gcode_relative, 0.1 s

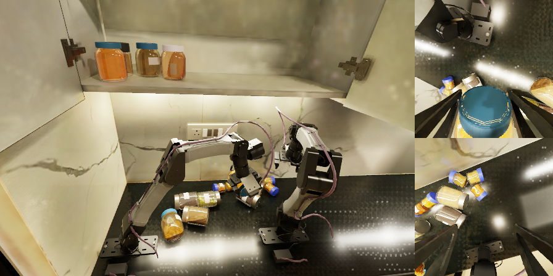R 220 -389 225, 23 -8 -97, -33 -94 0, 89. L 111 -158 198, -9 -30 -95, -25 93 -27, 76. Camera -455 107 758, 87 -13 -47, -11 -99 6

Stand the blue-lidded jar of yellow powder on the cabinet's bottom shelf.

T1 G91 G1 X0.0 Y0.0 Z0.0 A0.0 B0.0 C0.0 S89.6
T2 G91 G1 X-9.8 Y0.2 Z28.0 A-3.5 B-0.5 C1.5 S34.8
